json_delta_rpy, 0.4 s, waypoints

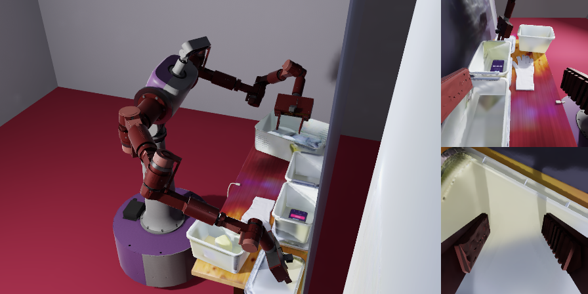R 760 -558 21, 40 17 -90, 39 -92 0, 53. L 657 -13 310, -3 -87 -50, -100 3 0, 90. Base. Head -19 51. Camera 825 -1640 1311, -23 79 -56, 96 28 0

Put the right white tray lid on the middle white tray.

{"right": {"position": {"x": -0.1, "y": -13.6, "z": 0.0}, "rotation": {"roll": 0.1, "pitch": -0.1, "yaw": 0.0}, "grip": 0.56}, "left": {"position": {"x": 0.0, "y": -0.1, "z": 0.2}, "rotation": {"roll": 0.0, "pitch": 0.0, "yaw": 0.1}, "grip": 0.99}}
